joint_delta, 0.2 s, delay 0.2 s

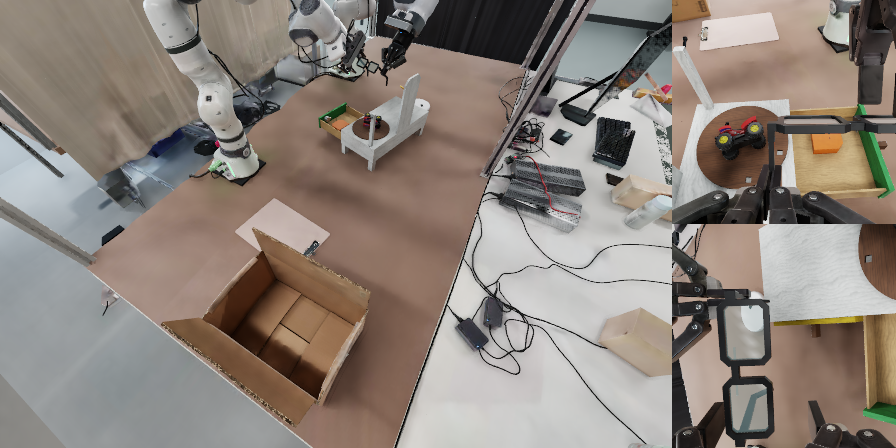R joints 41 -10 22 -139 55 169 32, 309 -2 329, 22 65 -72, -24 -68 -69, 68. L joints -36 10 -3 -114 -54 126 103, 416 24 310, -23 -67 -71, -95 33 0, 4. Camera 853 -1111 864, -31 50 -81, 86 51 -2

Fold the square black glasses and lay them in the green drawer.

R499522507519500519497460 L500499500497500501499496
